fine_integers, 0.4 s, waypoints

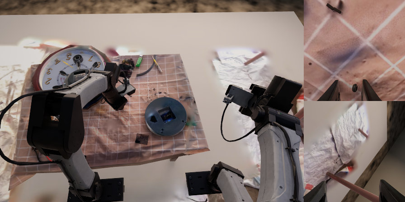R 273 -380 174, 66 -33 -67, 61 -29 74, 58. L 354 144 15, 6 -7 -100, -74 -68 0, 26. Camera 0 -1 702, 47 -1 -88, -7 -100 -2
27295,-38023,17388,20172,12552,5422,5777,35428,14439,1524,28384,-12467,1297,2608

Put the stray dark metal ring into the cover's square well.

27293,-38022,17382,20180,12560,5417,5804,35456,14421,1339,28395,-12465,1320,2235
